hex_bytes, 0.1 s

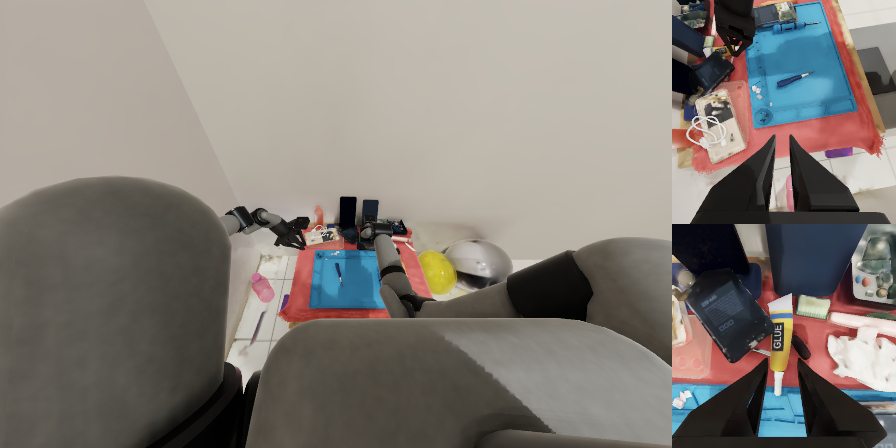R 130 652 523, -5 87 49, 100 6 -1, 35. L -124 552 436, 60 79 -10, -18 1 -98, 16. Base. Camera 667, 0 71 71, 100 0 0

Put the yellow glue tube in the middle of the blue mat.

80C7F87F880880A8079A3800800800800800800D2C800800800
